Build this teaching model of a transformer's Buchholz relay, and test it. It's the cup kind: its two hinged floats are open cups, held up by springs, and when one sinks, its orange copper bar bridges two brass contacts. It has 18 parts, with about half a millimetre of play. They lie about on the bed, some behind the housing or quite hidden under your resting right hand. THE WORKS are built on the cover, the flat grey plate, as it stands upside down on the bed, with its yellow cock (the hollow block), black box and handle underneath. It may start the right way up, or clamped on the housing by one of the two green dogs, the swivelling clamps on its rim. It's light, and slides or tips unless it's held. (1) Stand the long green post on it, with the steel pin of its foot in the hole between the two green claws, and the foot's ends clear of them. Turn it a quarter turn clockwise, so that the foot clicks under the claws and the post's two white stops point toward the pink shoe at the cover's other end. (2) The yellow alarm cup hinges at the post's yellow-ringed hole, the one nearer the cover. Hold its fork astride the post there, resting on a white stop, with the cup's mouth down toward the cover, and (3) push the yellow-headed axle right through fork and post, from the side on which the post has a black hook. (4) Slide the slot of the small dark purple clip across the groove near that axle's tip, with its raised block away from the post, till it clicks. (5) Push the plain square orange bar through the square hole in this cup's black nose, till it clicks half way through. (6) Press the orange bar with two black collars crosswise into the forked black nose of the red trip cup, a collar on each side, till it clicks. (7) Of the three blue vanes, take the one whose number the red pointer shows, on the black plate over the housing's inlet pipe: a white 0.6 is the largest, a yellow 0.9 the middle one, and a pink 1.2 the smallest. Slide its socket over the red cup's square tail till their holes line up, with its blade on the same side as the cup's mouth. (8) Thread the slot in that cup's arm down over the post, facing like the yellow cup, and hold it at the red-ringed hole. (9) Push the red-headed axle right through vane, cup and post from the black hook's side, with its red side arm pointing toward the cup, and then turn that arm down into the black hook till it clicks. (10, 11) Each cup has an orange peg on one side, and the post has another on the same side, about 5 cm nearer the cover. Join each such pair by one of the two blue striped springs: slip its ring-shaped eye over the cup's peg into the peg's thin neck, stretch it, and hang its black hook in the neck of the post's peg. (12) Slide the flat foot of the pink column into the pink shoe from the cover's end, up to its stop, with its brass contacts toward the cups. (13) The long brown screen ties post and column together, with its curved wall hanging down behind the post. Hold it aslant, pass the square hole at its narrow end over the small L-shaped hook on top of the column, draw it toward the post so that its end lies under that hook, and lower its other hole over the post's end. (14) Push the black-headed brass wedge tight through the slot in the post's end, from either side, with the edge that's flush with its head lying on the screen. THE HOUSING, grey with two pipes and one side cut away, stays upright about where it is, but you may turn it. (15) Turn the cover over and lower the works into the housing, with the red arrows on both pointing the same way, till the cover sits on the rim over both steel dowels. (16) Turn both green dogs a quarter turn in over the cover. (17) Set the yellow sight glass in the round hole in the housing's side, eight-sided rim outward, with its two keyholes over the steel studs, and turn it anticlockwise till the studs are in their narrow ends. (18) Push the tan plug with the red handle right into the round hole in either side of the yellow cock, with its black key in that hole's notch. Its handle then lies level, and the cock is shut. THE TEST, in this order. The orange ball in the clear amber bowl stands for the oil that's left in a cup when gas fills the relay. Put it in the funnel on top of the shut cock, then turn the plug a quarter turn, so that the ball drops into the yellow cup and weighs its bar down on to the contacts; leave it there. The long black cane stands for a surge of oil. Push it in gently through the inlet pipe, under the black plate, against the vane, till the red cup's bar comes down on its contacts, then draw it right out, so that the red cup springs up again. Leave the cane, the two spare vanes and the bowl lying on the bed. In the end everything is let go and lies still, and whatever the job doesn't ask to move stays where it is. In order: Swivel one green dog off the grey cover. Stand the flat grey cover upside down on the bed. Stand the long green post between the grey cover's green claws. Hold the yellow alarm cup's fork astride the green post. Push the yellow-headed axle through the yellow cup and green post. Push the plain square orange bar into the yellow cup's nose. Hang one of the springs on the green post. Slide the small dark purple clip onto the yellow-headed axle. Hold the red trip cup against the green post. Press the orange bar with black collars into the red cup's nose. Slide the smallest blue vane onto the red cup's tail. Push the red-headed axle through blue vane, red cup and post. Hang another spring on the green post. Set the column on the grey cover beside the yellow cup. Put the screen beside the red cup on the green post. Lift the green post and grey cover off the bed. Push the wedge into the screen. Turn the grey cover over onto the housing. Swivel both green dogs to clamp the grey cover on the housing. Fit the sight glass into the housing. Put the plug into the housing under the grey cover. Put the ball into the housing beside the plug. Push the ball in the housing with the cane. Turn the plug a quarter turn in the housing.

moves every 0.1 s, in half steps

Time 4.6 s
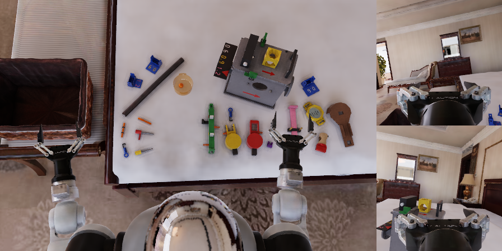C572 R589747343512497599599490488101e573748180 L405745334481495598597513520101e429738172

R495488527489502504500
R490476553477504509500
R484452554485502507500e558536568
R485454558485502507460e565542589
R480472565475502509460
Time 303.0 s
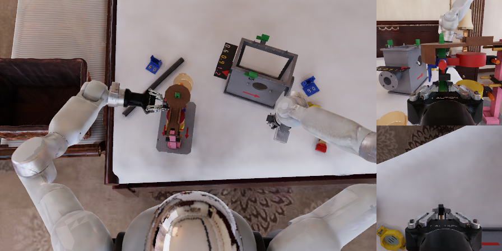C572 R590809347508598516406502535012e630679284 L496783360598518493492501400016e399728293

R432404495507496503490
R420406497505494503490e507484484
R418408500505494503490e501488496
R411414501505494503490
R411416503507494503490
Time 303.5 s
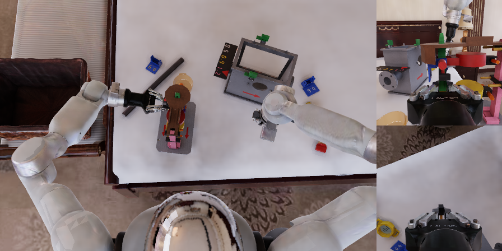C572 R571789345506598519405499532012e630674282 L496783360598518493492501400016e399728293

R407418504507494503490
R409420502504494501490
R405424503504492501490
R403426503504492501490e464482544
R413440501502492502490e463486542
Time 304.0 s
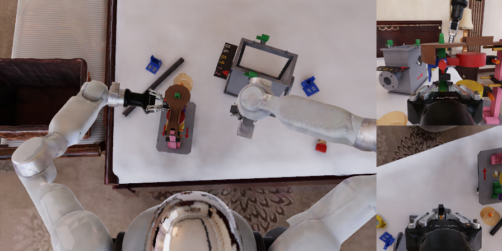C572 R549771344504598521404498528012e623668291 L496783360598518493492501400016e399728293

R421454501502494502490
R433458499502494500490
R458470502
R456474505
R443472501500498500490
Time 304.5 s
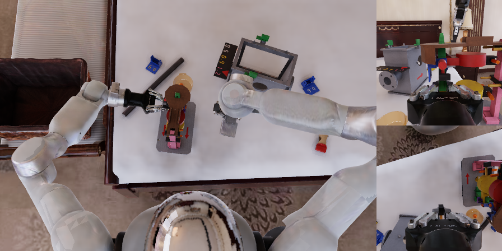C572 R535764343503598521403498524012e615664298 L496783360598518493492501400016e399728293

R427462502502494502490
R456474505e465468519
R456478503500496500490e459466520
R445478503500496498490
R427474504502494500490
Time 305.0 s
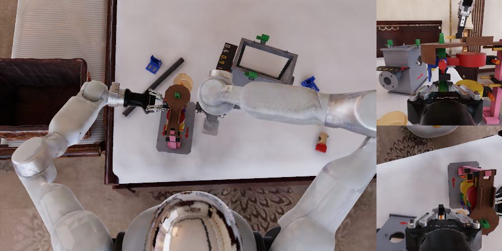C572 R521759342501598520402497520012e604658305 L496783360598518493492501400016e399728293

R454482505
R454486505500496500490
R440488504498496498490e436472525
R427488502500494498490e426468527
R455490509
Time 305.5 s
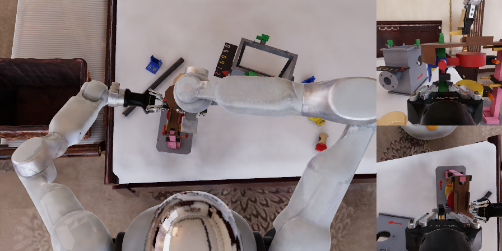C572 R508756342501598519401498516012e591654311 L496783360598518493492501400016e399728293

R465498509500496498490
R465502509
R465504507500496500490e460490512
R471504506e465488507
R479502508500498498490
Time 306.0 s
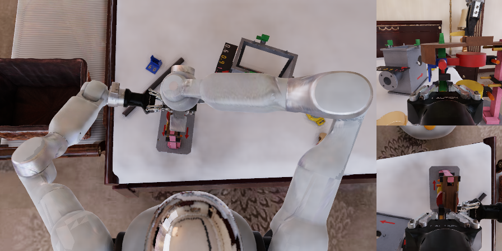C572 R500757344501598519401499513012e583653314 L496783360598518493492501400016e399728293

R483502505
R485502505
R484502503500498498490
R482500503
R482502502
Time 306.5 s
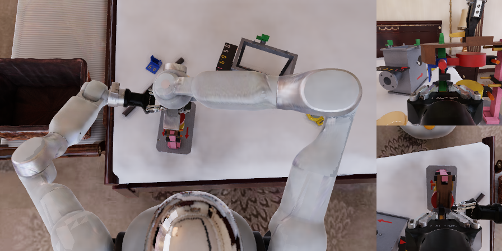C572 R497758345502598518401500512012e579653315 L496783360598518493492501400016e399728293

R490502500
R494498501
R496496503
R496496501
R498498500
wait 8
R498502502
R497508505498498500490
R500510508
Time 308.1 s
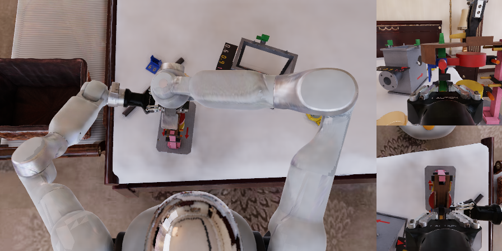C572 R495759345502598518401500512012e577653316 L496783360598518493492501400016e399728293

R502512508
R504510507
R504508507
R503506505
R503504504
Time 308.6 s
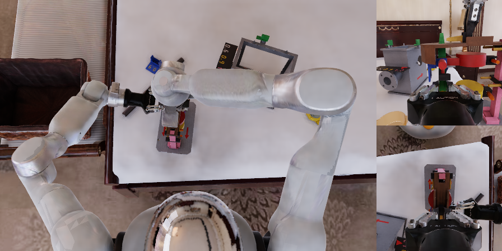C572 R495760347502598517401500511012e577654317 L496783360598518493492501400016e399728293

R502504502
R502504502
R502504500
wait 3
R502502502
R502504502
R505504503
R505504503
R503502505
R504502509
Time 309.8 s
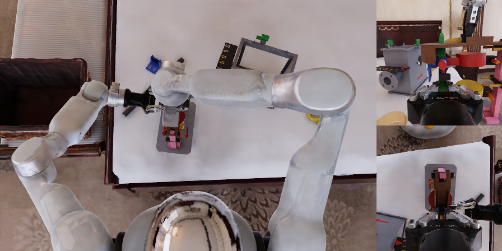C572 R496761347502598518401500511012e577655317 L496783359598518493492501400016e399728293

R504502511
R504502511
R504502507
R503502505
R502502502
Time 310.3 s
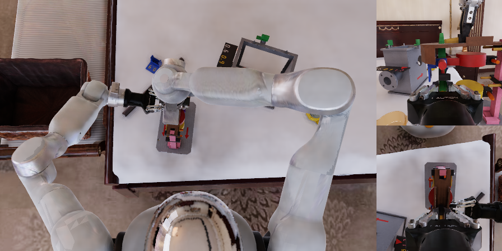C572 R496761349502598517401500511012e577655317 L496783360598518493493501400016e399728293

R502502502
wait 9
R503500505
R504500511
R505502515
R503502518
R503500516
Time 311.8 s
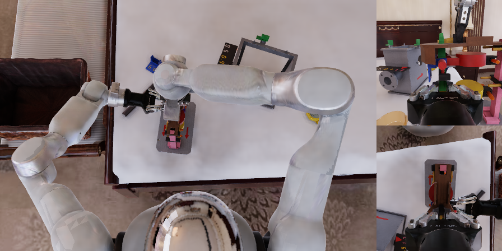C572 R496761352502598518401500511011e577656317 L496783360598518493493501400016e399728293

R505500515498502500490
R505500513
R505500513
R504502511
R504502509
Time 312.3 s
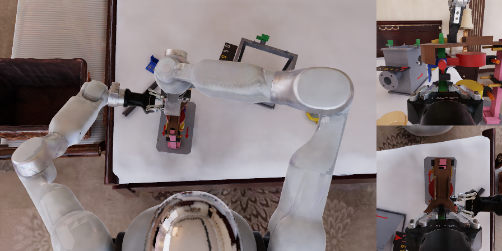C572 R497761355501599517401499512011e577656317 L496783360598518493493501400016e399728293

R504500509
R504500509
R504502509
R504502509
R504500507
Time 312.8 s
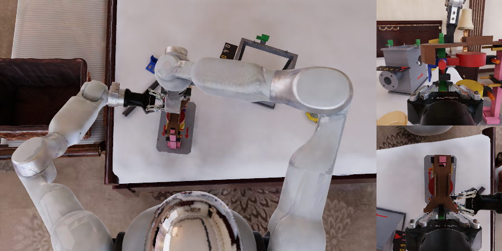C572 R497761356501599516401499512011e576657317 L496783360598518493493501400016e399728293

R503500504
R503502504
R503502504
R503500504
R503500504
R503500504
R503500504
R503502504
R503500504
R503500504
R503500504
R503500504
R503500504500500498514
R503500504500500498508
R502500502500502498506
hold
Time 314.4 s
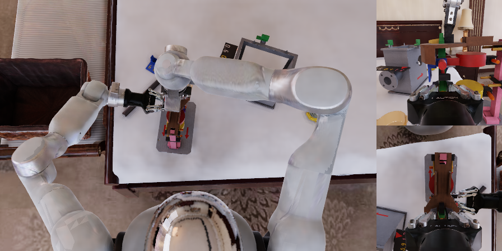C572 R497761357502599516401500512019e576656317 L496783360598518493493501400016e399728293

hold
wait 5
R501474494
R502448491500498502500
R515442501510492510500
R532454506517488515500
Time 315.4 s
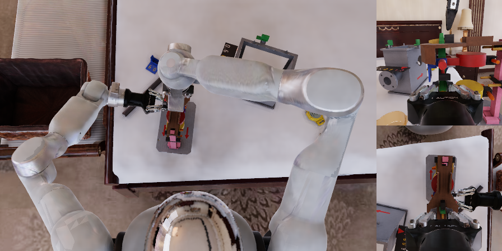C572 R499754356498598520400497509019e582653314 L496783360598518493492501400016e399728292

R549472502518484519540 L500496500
R549480502518484519540 L500492500
R543488500513488514533 L500490500
R532490498513488514514 L500484500
R527488503515488515505 L501478504
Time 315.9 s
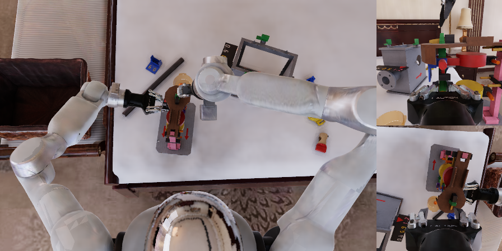C572 R509750357482593532402482495061e603655304 L496783358598519492492500400016e398727292

R527490501513490514500 L499474506
R520492500508492511500 L502472512
R516494501508492509500 L503466514
R515494501510492510500 L505462515
R514494499510492510500e544530467 L503462516
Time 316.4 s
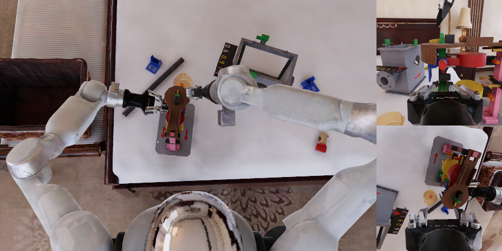C572 R513749358471588538404474485062e615659296 L495781357598520491491500400016e396726291

R516494499508492511500 L503460516
R510492500508492511500 L503462516
R507494503505496505500 L503466516
R502496500 L505472515
L503474516
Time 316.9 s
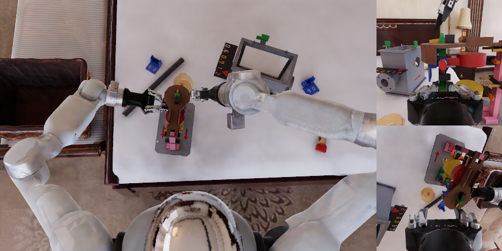C572 R515748358465584541406471480062e621663291 L495780357598520491491500400016e395725291

L503474516
L503474516
L505474515
L505474515
L502482512
L502484510
L502484510
L502484510
L502484510
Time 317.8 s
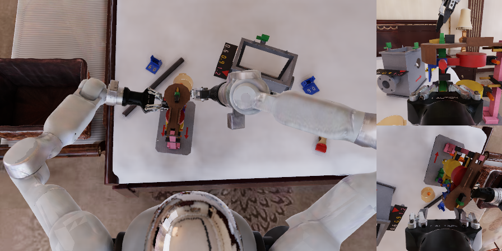C572 R515748358465584541407471480062e621663291 L496778358598519492492500400016e395725291

L502484510
L502488508
L501494504
L500496502
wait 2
R509494502510492510500 L497476505
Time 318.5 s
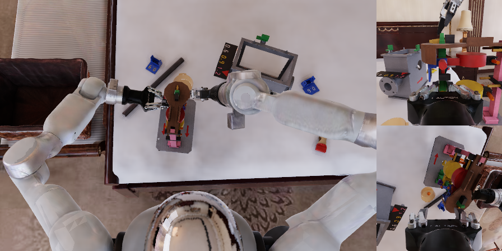C572 R515747358463583542407470478062e622663290 L496776359598518492492501400016e394724291

R515488505518484521500 L491454508500498500490
R524496499517484523500 L488432511500496500490
R520500496516484521500 L487426509500494500490
R515504495511490512500 L491446506
R513504495509490513500 L491446504
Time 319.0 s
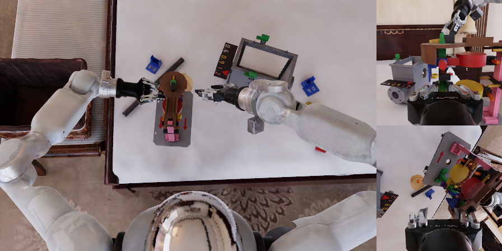C572 R518744359443567547418460459062e634672276 L493762361598519496496500400016e388717288

R506496499516486517500 L489438506500498500490
R512504500511492514500 L489442508
R510504500511490514500 L489442508502496500490
R505496503516486517500 L489438506500494500490
R511502504511492514500 L489442508
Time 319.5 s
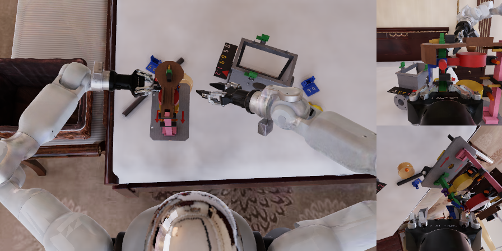C572 R518741359429552548430456443062e638677268 L490747363598518500500500400016e384712286

R507502503511490514500 L491442506502498500490e487490486
R501496504516486517500 L489436506500496500490e487490486
R507504507511492514500 L489442506
R505504505511490514500 L489444506500496500490
R498498502516486517500 L489436508
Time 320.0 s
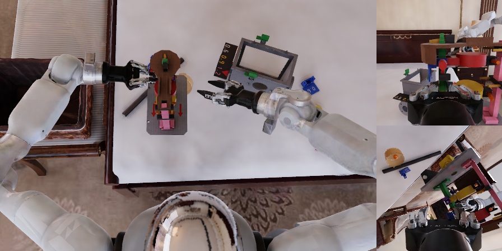C572 R517738359417534544445456429062e639680266 L488734365598519502503499400016e381708283

R503504504511490512500 L489440508502496498490
R498506502511490512500 L489442508
R491496504518486517500 L487440507500496500490
R495506503513488514500 L489442508
R495506503511488514500e491524524 L489440508502496500490
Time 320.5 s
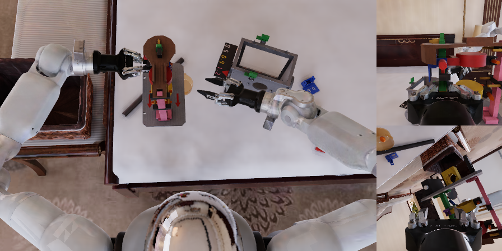C572 R516736360409517537460459418062e637684271 L485719367598518506506500400016e378704281

R490498502516486517500e488530531 L487436509500496500490
R491502506513490514500 L487440509e495494493
R491504504513488512500 L487442509502496500490e497498495
R486496503518484517500 L487438509500494500490
R489500506513488514500 L489446506
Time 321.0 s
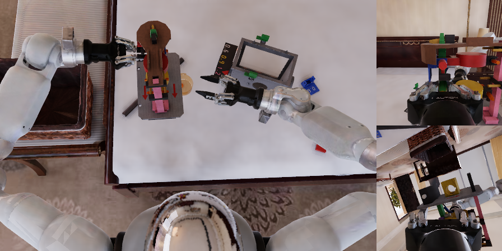C572 R513734360403499526476467409062e633690278 L482705369598518509510499400016e377701280

R489502506511490514500 L489440506502496500490
R484492503516486517500 L487438509500496500490
R487500505513488514500 L487440509
R487500507515488513500 L489448508500496500490
R487496505516488517500 L489456508
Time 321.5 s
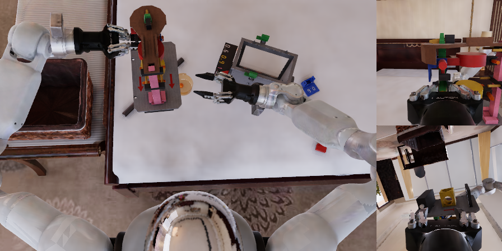C572 R509732359402482513491477403062e627696287 L480692370598518512513499401016e377698280

R485498507513490514500e472552524 L491458508
R487500505513490512500e473554518 L491468506502496500490
R489496506511490514500 L495474505e500504502
R487498507511492512500 L495476503e502504502
R489500506508494509500 L496482503
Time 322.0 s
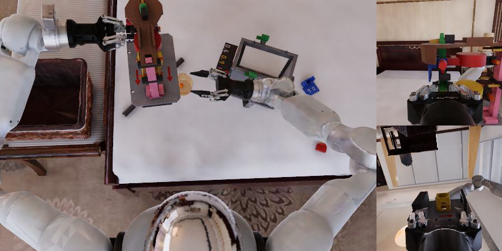C572 R506731360404471501503487401062e620706293 L479684371597518514514500401016e377697281

R493498504505496507500e484538503 L497490505
R491498504508494509500e478548504 L496492503
R489494504511492514500
R485496505513490514500
R489498504510492510500
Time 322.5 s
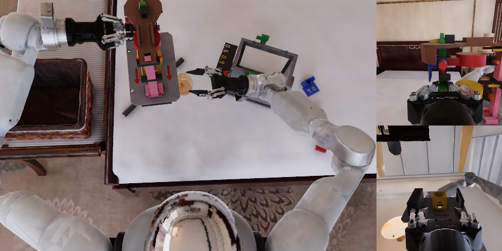C572 R504729359408463490512497401062e614715296 L478683371597518514514500401016e377696281

R493500507503498505500e480532502
R497502505e493524493
R499502504
hold
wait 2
R473492499
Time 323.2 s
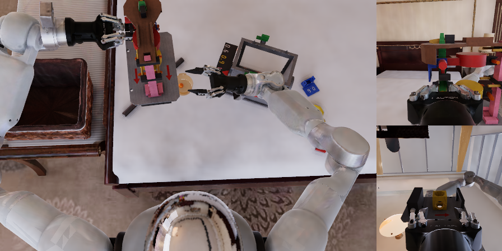C572 R503729360408462490511498401062e611719296 L478683371597518514515500401016e377696281

R448480496
R433470489502498502500
R432470487e481520506
R436474488e480526502
R447472492
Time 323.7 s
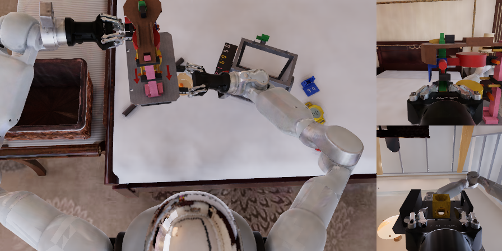C572 R488723359408462490511498401062e608721298 L478683371597518514515500401016e377696281

R462480493
R466484494
R469486496500500502500e486520501
R472490493e487524496
R481490496
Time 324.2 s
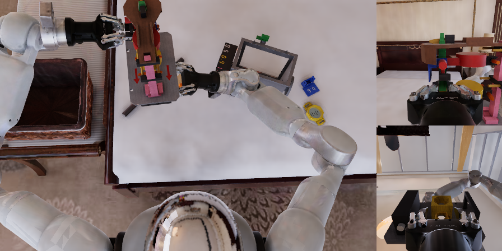C572 R480720358408461490511499401062e605723299 L478683371597518514515500401016e377696281

R483492497
R483492495
R485492495
R491494496e493518493
R489496496e491522494
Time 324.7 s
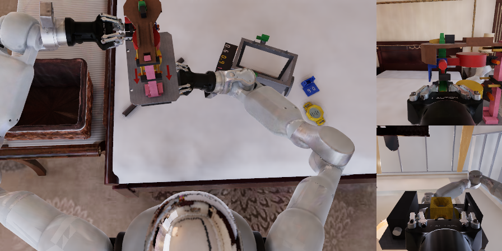C572 R477719358408461490511499401062e604725299 L478683371597518514515500401016e377696281

R488492500
R489494498
R495496497500500500460
R498498498500500500460
R500498498500500500460
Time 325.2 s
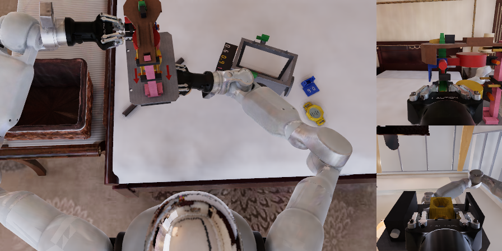C572 R476718357409461490511499401048e603726299 L478683372597518514515500401016e377696281

R500498502500500500460
R500500502500500500460
R502500500500500500460
R500500500
hold
R500498500
R500498500
R500500500 L500500500500500498514
R500500500 L500502500500500498511
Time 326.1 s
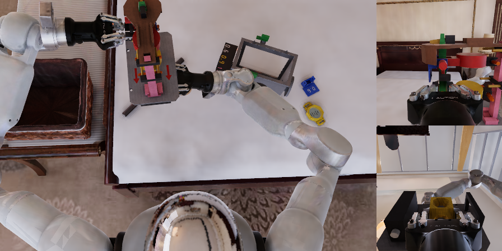C572 R476718357408461490511499401048e603726299 L478683371597517514514500401021e377696281

R502500500 L500502500500500500510
R502496502 L500508502
R502496502 L500508502
R500496502 L500508502
R500494502 L500506502
R502494500 L500506502
R500494500 L502506500
R500494500 L502506500
R500494500 L500506500
R500494500 L473502497
R500494500 L448496494
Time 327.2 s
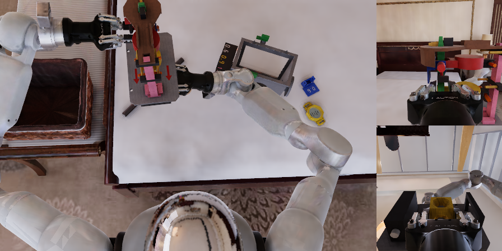C572 R476719357408461490511498401048e603726298 L475682370598517513513499401027e376696281

R500494500 L458496502
R500494500 L464498503
R502496502 L463500497
L455498501
L474498501
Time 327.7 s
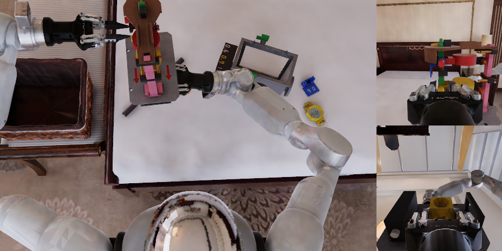C572 R476718357408461490511498401048e603726299 L466681370598517514514499401027e375695277

L480500502
L480502500
L478500500
L480500500
L482502500
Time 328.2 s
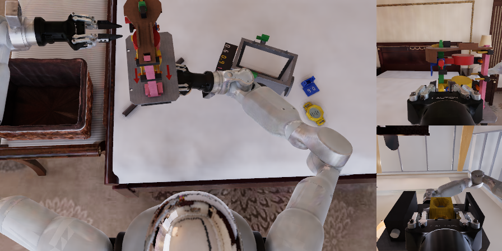C572 R476718357408461490511499401048e603726299 L461680369598517514514499401027e374694276

L484502501
L484502501
L486502501
L490502502
L496502503
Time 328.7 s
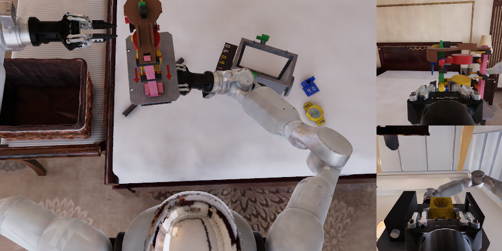C572 R476718357408461490511499401048e603726298 L459679369597517514514499401027e374694276

L498504502
L500504500
L500504500
L500506500
L500506502
L500506502
L500506502
L500506502
L500506502
L500504500
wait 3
R502496500485498499490
R506492499469494496490
R507492495460494496490
R506494491462494495490
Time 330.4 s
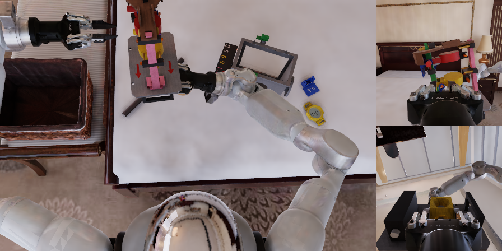C572 R478716358408461496514477404048e607725296 L459680369597518514514500401027e374694275

R506494489462492495490
R506494491460492496490
R507492493462494495490
R506492491462494495490
R508492490462494495490
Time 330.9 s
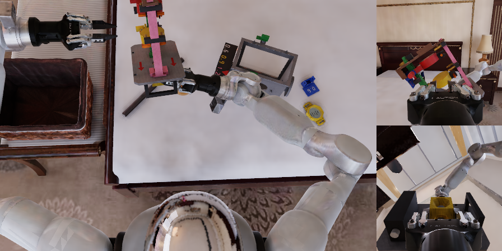C572 R480714358407465505516444419048e613722292 L459680369597518514514500401027e373694275

R508492490462494495490
R509490492462494495490 Le497488495
R511488492464494495490 Le497488495
R513486495464494495490
R514484497465494497490 L500496500
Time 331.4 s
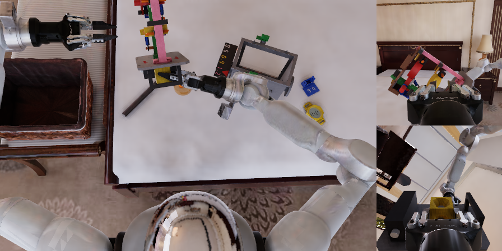C572 R483712358405472513516419444048e620717288 L459680369597518514515499401027e373692275

R514484499465496497490e522490479 L500496500
R516486499462498495490
R520486498462498495490
R520486498464498495490
R521482504464500495490
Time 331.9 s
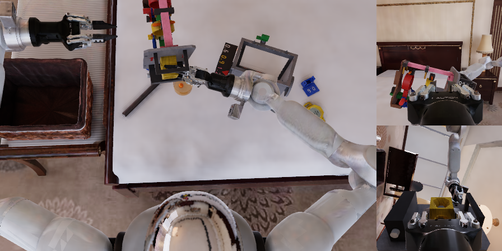C572 R488709360404482521513404476048e625713283 L459680369597518514515499401027e373692275

R524482506464502495490
R528482507466504494490
R530482508466504494490
R533482512467506496490
R533482514467508496490 Le497488496
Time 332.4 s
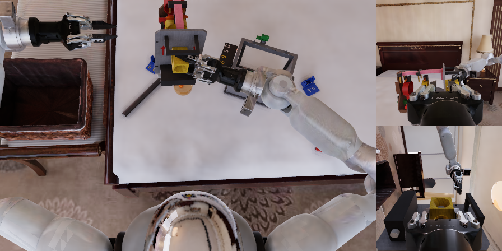C572 R496705364405495531509401510048e631705277 L459680369597517514514499401027e373692275

R538486517467512496490 Le497488496
R543486520469514496490
R545486524469516498490
R546482526471518498490
R548482527473520499490
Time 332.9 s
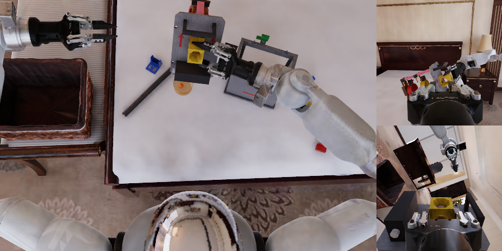C572 R508703371411509545511408539048e636698271 L459680369597518514514499401027e373691275

R552480528476522501490
R555482530476526503490
R553482532476528503490
R553482530478528504490
R553480530483528505490
